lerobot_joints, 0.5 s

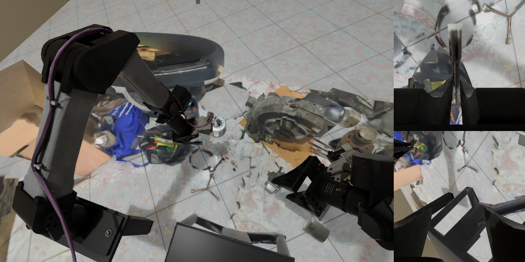R joints 13 130 21 54 -31 45, 227 -146 285, 35 61 -71, -24 -67 -70, 76. L joints -12 149 70 -6 20 61, 340 206 182, 1 -35 -94, -96 -26 9, 10. Camera 83 -15 821, 43 27 -86, 29 -94 -15
{"right_j1.pos": 12.9, "right_j2.pos": 130.4, "right_j3.pos": 20.5, "right_j4.pos": 53.6, "right_j5.pos": -31.4, "right_j6.pos": 44.9, "right_grip.pos": 88, "left_j1.pos": -12.5, "left_j2.pos": 148.7, "left_j3.pos": 69.6, "left_j4.pos": -5.7, "left_j5.pos": 20.1, "left_j6.pos": 60.8, "left_grip.pos": 11}

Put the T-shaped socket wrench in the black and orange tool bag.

{"right_j1.pos": 12.9, "right_j2.pos": 130.4, "right_j3.pos": 20.5, "right_j4.pos": 53.6, "right_j5.pos": -31.4, "right_j6.pos": 44.9, "right_grip.pos": 87, "left_j1.pos": -1.7, "left_j2.pos": 144.0, "left_j3.pos": 76.3, "left_j4.pos": -24.0, "left_j5.pos": 22.5, "left_j6.pos": 87.5, "left_grip.pos": 0}
